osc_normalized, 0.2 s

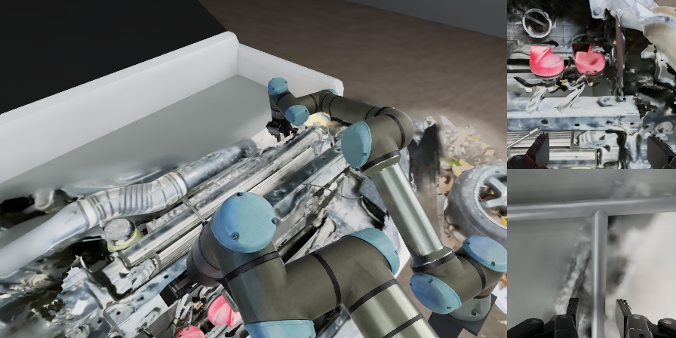R 851 -499 13, 8 -25 -96, 95 31 0, 36. L 369 363 367, 48 -1 -88, 3 100 0, 87. Camera -18 610 993, 53 -57 -63, -73 -69 0

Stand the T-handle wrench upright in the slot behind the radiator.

[0.001, -0.001, 0.003, 0.000, 0.000, 0.000, 1.00, 0.000, 0.000, 0.000, 0.000, 0.000, 0.000, -0.99]
